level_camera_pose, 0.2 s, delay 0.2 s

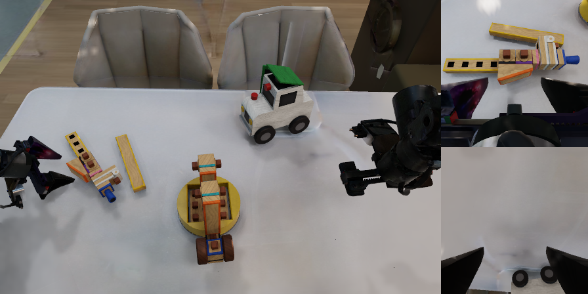R 285 526 343, -3 97 25, -99 0 -13, 77. L -376 633 468, 56 71 43, 61 0 -80, 83. Camera 702, 0 76 64, 100 0 0
R571632336497597525401500487077 L406658367556571543561500420083

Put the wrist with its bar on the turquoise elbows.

R571632336497597525401500487078 L408662369556571543560500420084
